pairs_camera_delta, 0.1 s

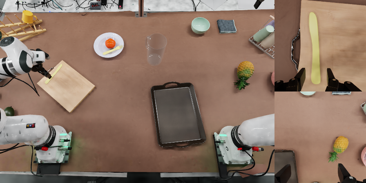R 569 -374 721, 0 45 89, 100 -7 3, 89. L -600 -108 1079, 2 36 93, 84 51 -21, 45. Camera 1026, -2 -36 -93

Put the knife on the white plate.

R: grip=+1 | L: position x=-1 y=+4 z=+15 rotation rx=+0.3 ry=-0.1 rz=+0.5 grip=+1
